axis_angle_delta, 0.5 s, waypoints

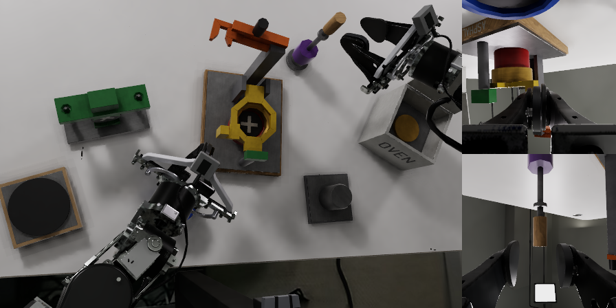R 440 -146 180, 67 59 -44, -66 75 0, 45. L 262 84 96, 78 -45 -44, 53 85 6, 0. Camera 145 200 707, 17 -25 -95, -2 -97 25

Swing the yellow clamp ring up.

right position: 0.0 0.0 0.0; gripper: 4.6
left position: -1.3 -1.4 -3.1; rotation: -0.48 -0.06 0.87 10.0
